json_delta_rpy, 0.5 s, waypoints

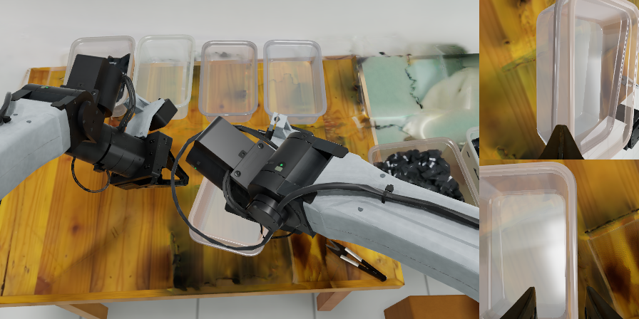R 243 -24 120, 38 0 -92, -28 -95 -11, 34. L 286 108 97, 1 -65 -76, -15 -76 64, 0. Camera 0 4 707, 46 2 -89, 1 -100 -2

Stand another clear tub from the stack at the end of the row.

{"right": {"position": {"x": -1.5, "y": 2.0, "z": -21.4}, "rotation": {"roll": 0.0, "pitch": 0.5, "yaw": 0.1}}, "left": {"position": {"x": -4.7, "y": -5.2, "z": -22.6}, "rotation": {"roll": 0.3, "pitch": -0.2, "yaw": 0.1}}}
